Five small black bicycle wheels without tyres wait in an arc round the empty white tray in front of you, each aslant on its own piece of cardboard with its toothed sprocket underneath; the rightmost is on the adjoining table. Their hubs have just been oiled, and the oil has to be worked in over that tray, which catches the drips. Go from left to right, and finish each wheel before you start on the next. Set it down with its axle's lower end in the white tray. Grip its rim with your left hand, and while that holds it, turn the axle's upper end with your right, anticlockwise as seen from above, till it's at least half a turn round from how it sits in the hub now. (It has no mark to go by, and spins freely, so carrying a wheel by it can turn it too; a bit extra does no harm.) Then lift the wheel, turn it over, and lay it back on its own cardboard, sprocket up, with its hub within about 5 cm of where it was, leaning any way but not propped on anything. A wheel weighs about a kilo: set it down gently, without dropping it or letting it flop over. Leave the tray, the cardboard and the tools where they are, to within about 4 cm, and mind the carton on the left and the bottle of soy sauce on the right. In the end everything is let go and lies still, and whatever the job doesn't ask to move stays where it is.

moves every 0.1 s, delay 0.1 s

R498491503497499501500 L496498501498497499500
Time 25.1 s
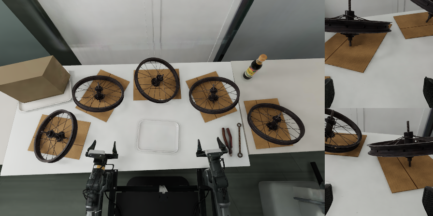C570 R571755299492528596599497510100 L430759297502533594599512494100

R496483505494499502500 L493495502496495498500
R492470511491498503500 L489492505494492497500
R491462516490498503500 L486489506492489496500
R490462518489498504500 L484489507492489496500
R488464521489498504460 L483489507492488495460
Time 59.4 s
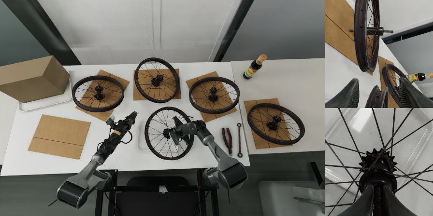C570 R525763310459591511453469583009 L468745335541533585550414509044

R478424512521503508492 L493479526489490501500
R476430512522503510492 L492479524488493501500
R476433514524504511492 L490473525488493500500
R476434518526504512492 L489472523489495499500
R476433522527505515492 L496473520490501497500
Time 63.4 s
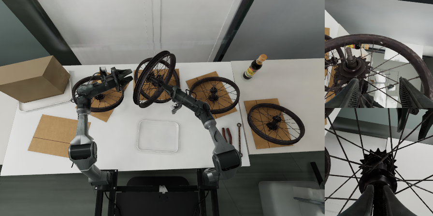C570 R509714358419506559487401493009 L471702369585514550507401515044

R504471511503492505492
R503471510502494505492
R503471510502495506492
R502471510502495506492
R503472510501498507492
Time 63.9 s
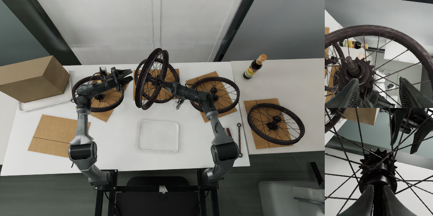C570 R507711359409507541486402486009 L471702369586514550507401515044

R504473511501500508492
R504473512500502508492
R505474513500504509492
R507475515500507509492
R508476516500508510492
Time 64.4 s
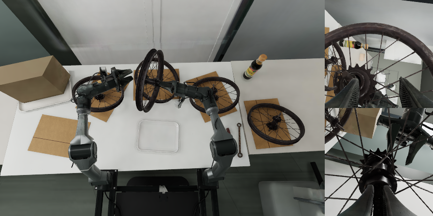C570 R506709357405509530486403483009 L471702369586514550507401515044

R508476517500509510492
R508476517500509510492
R508476517500509510492
R508477516499508510492
R507480514499507509492
R505485510499505507492
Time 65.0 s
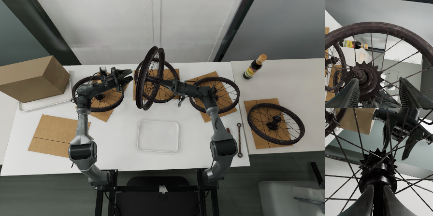C570 R506707359405507532487402483009 L471702369586514550507401515044

R503491505499503505492
R500496500
R498499498
R498501497
R498501497
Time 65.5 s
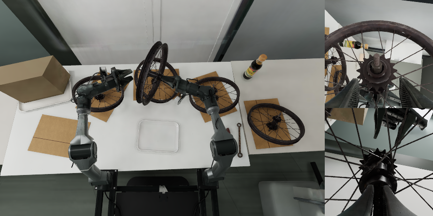C570 R508703363407501538493402484009 L471702369586514550507401515044

R498501497
R498501497
R498501497
R498501498
R499501498
R499500498
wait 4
L509502504500499499500
L517505509
L522506512
L522506514499498500500
L518504513
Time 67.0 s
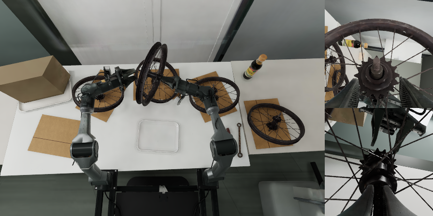C570 R507704362407501537493401485009 L476703371586513549506401515044

L514503511499497500500
L511503508499497500500
L509502507
L508502507
L508501507
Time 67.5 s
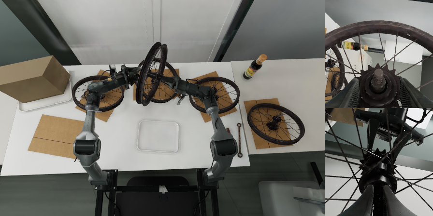C570 R507704362407501537493401485009 L482704374585513550506401515044

L508502507
L508502507
L505502505499498500460
L503502503499498500460
L501502503499498500472
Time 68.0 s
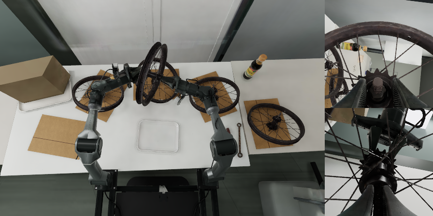C570 R507703362407501537493401485009 L484705376585513550506401515023

L500500502499498500484
L501500502499498500484
L500501502499498500484
L500500502
L500500502
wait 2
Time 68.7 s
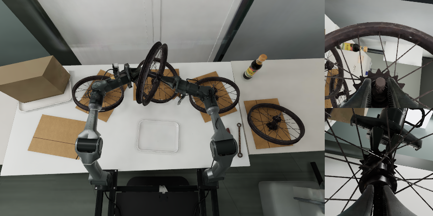C570 R508703362407501537493401485009 L485705376585513551506401515017

hold
hold
hold
R500504501500500499540 L499492498502500498490
R500509502499500498540 L500483496503500497490
R509511498498500498540 L500469494506500496490
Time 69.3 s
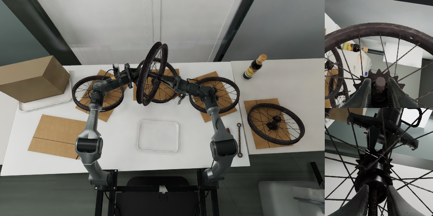C570 R508702362407499538494402484030 L485706376585514551505402518017

R518516496497500497526 L500453491509500495490
R529521491495501498511 L499447491509500494490
R537525488492502499500 L495443492508500494490
R532530494491503498500 L491447494508499494490
R524534501486507501500 L481454494508497497490
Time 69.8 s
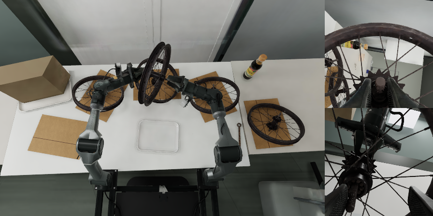C570 R514695356407493537499402480067 L488703375586514549507402517017

R517541508480511504500 L473461491508495498490
R513553514475513505500 L465458485508494500490
R512558520473514504500 L460451478510494500490
R510559522474513502500 L463443474512495500490
R507559522478510498500 L479438474512498496490
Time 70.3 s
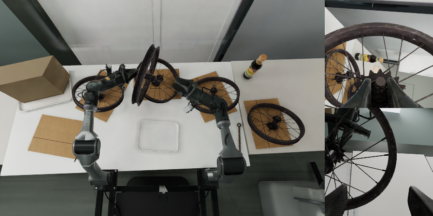C570 R521687349413481546514402486067 L473709377577527558520404519017

R506560521478509498500 L481439472512499497490
R506562520477510499500 L477444470512498499490
R507563520475511500500 L471447468512498501490
R506562520478509498500 L477448473512498500490
R506563519477509498500 L475450475512496500490
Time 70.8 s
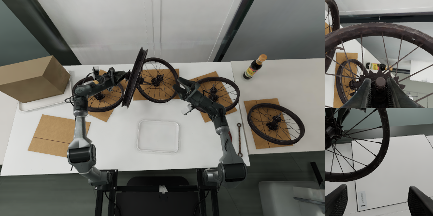C570 R523687349420478556524403496067 L459707372570533563530406516017

R506564518476509498500 L473451474512495501490
R507565517474511499500 L469453472512495503490
R506564518477508497500 L479452476512497501490
R506564517477509497500 L479453477512496501490
R506566516476509497500 L477455476512495502490
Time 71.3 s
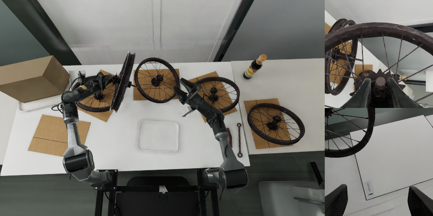C570 R524688348426478564532405504067 L445707368561539569540410516017

R507567515474510498500 L473457474512495504490
R505565515477508496500 L481456478512496502490
R506565514477508497500 L481458479512495503490
R506566513476509497500 L478460478512495503490
R507566512474509498500 L473461476512494505490
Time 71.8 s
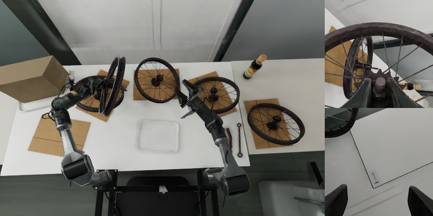C570 R527690347435480573542410513067 L430708362549545575550415518017

R506565514477508496500 L481460481512495503490
R506565512477507496500 L481462482512495504490
R506566511476508496500 L479465481512494505490
R507566509475509497500 L475466479512494506490
R506565511477507495500 L482464483512495505490
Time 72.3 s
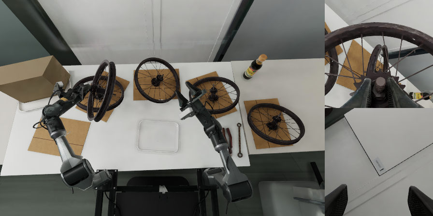C570 R530691345443484581553418521067 L416709355537549579559422521017

R506564510477507495500 L481466483511495505490
R507565509476508496500 L480469483511495506490
R509565508475509497500 L476470481511494507490
R507564509478507494500 L483468485511496506490
R508563509478507494500 L482470486510496506490
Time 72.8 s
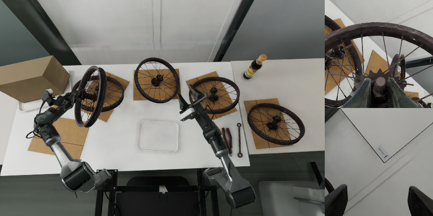C570 R532692343451490586563427527067 L402713348524553581565429527017

R509563508477508495500 L480473485510496507490
R511563506476509496500 L476475483510495508490
R508562508478507494500 L484473487510497506490
R507563507478506493500 L483474487509497507490
R507564505477506493500 L481476487509497507490
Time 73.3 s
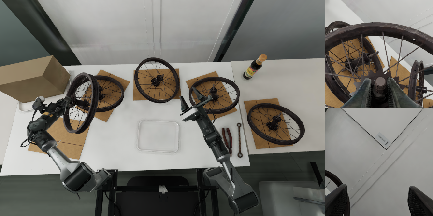C570 R536694341458497591572438531067 L390717342514557581570437532017

R509563503476506495500 L476479485509496508490
R507561505479506493500 L483477489509497506490
R508560505479506494500 L483479490508498506490
R510560504478507494500 L480482490508498506490
R512560503477508495500 L475486488508497507490
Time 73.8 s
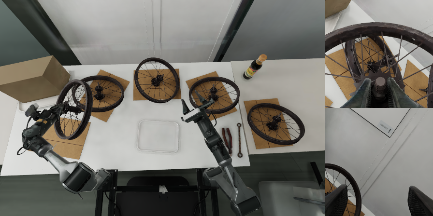C570 R539697338462506592578449535067 L380722335506559580574443536017

R510558505480507493500 L481484492508498505490
R511556505480507493500 L480486493507498505490
R513555504480507493500 L478487492507498505490
R516555502479508494500 L474490489507498506490
R513552504481506492500 L480487493507499505490
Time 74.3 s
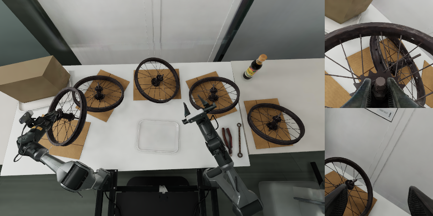C570 R542700334466515593586464537067 L369730328500562578576450540017

R513551503481506493500 L480489493507499505490
R514551502480507493500 L480490492507499505490
R517552501479508495500 L477494489507500505490
R515550504481507493500 L483488494508500504490
R515550503481507494500 L482489495508500505490
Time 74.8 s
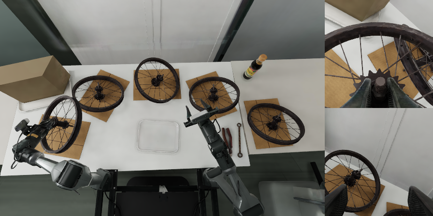C570 R545703331469524592590476536067 L360739320496565576578455543017

R517551502480507495500 L481491495507500505490
R520551500479508496500 L478495492507500506490
R517550502481507494500 L483491496507500505490
R517550501480507494500 L483492496507500505490
R519551500479507494500 L484492497507501505490
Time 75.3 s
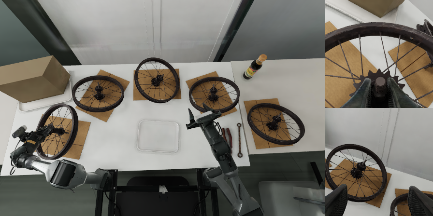C570 R548706328471532590594490534067 L351748314492568573580460546017

R519551499478508495500 L484491497507501504490
R516549501480506494500 L488486500508501504490
R518550500479507495500 L491482503508500504490
R520550498478507496500 L494479505508501503490
R519550497478507497500 L495478506508501503490
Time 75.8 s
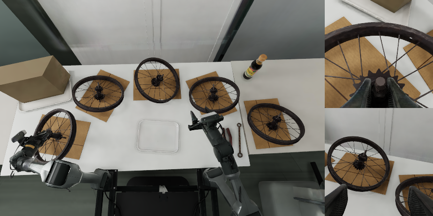C570 R551709325473540587596504528067 L346756309489569571581464547017

R517548499480505494500 L496476507509501502490
R516547500481505493500 L498473508509501503490
R516547500481505493500 L499471509509501502490
R517547499481505494500 L500470510509501502490
R517547499481505494500 L501470510509501502490
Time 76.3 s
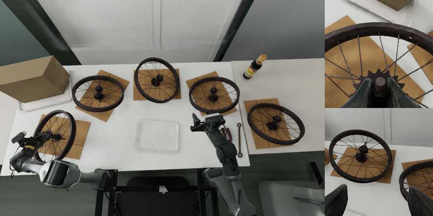C570 R553711322473547584596514523067 L345758308489570571581465547017

R516547500481505494500 L501470510510501502490
R516547500482504493500 L501472509509501502490
R515545502483503492500 L502476507507501502490
R514543503484502491500 L502484504504501501490
R513543504485502490500 L502493502
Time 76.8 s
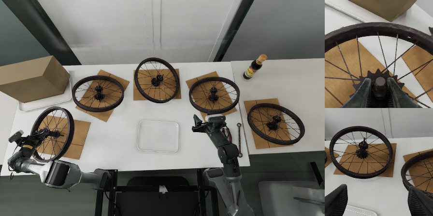C570 R555712320473549582596521519067 L344752310488565575581463545017

R513543504485502489500 L501499500
R514543504486502489500
R514543504486502489500
R512538503488501490500
R511530503490501492500
